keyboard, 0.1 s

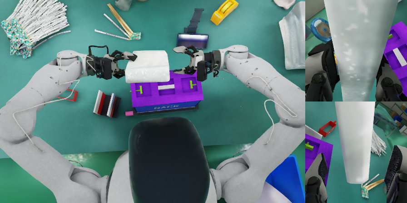R 82 917 306, -100 0 -3, -2 -53 85, 80. L -65 884 279, 100 1 2, 1 53 -85, 44. Camera 1279, 0 99 16, 100 0 0

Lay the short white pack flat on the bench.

R> a9 r1 x7 L> x19
